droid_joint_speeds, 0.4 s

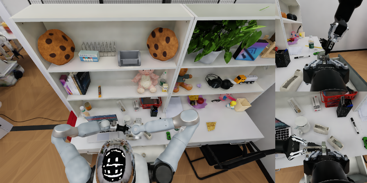R joints -139 -51 92 131 161 13 73, 368 -109 179, 35 -5 -93, -12 -99 0, 15. L joints -9 -49 85 -91 -65 -22 35, 381 -93 160, -12 -96 -26, -99 12 0, 11. Camera -108 -64 1288, 65 -4 -75, -4 -100 2

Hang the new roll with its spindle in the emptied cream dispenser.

[-0.06, 0.08, 0.04, -0.02, -0.10, -0.19, -0.01, 1.00, -0.04, 0.26, 0.05, -0.01, 0.05, -0.05, 0.16, 1.00]
